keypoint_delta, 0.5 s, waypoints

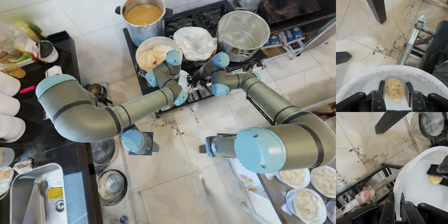R 125 846 454, -39 92 8, -90 -40 17, 9. L 12 857 441, 0 100 1, -66 -1 75, 36. Camera 986, -3 96 29, 100 3 0

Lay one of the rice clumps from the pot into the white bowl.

R500500500496498501504501499 L500446500503499496497499503
